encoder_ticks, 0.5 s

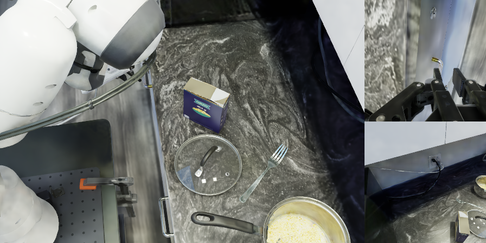R joints 10 42 47 -137 -112 136 53, 262 426 3, 45 14 -88, -89 -5 -46, 22. Camera 286 -337 943, 9 52 -85, 98 -18 0
2163,2524,2582,490,778,3592,2650,22

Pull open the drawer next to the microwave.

2290,2759,2502,690,523,3510,2801,22
